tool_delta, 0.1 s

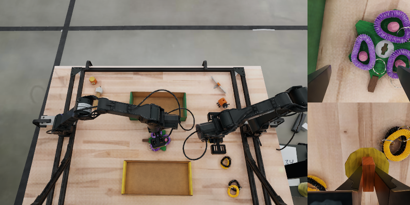R 265 966 253, -1 100 1, 1 -1 100, 12. L -9 984 287, 4 100 2, 24 1 -97, 78. Camera 1047, -1 91 41, 100 1 0

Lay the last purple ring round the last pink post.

R500500500500500500488 L500500499500500500501
